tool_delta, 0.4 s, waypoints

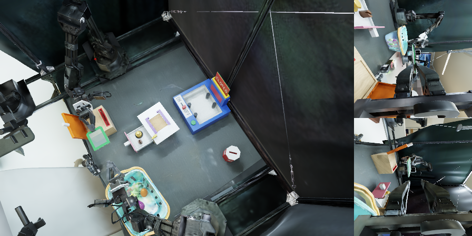R -260 964 112, -51 0 86, 0 -100 0, 29. L -351 982 255, 52 8 -85, 4 -100 -7, 5. Camera 1193, 0 95 30, 100 0 0

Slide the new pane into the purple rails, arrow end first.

R500500500500500500501 L500516529494499500495
